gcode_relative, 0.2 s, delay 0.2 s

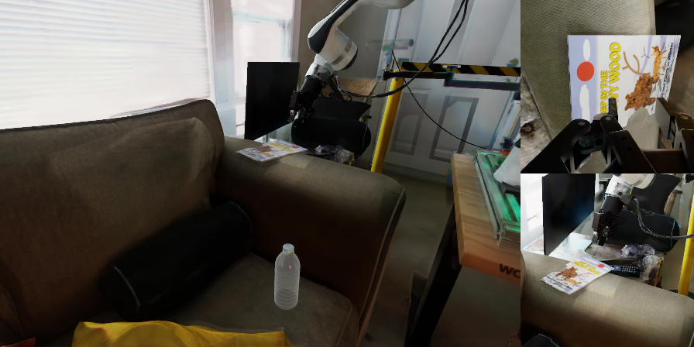R 654 -70 247, 15 59 -79, 22 76 61, 41. Camera 236 793 469, 50 -76 -42, -83 -56 1

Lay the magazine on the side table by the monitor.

G91 G1 X4.8 Y-19.4 Z-6.6 A4.9 B-1.4 C-1.2 S35.1
